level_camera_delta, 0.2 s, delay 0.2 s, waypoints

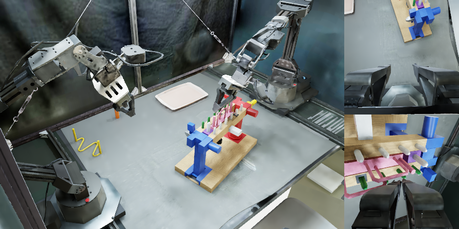R 137 535 740, -46 85 -26, -50 -49 -72, 0. L -117 448 621, 39 88 26, 53 1 -85, 35. Camera 755, 0 60 80, 100 0 0

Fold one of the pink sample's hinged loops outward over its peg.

R513502489500500500500 L501503501499499501501
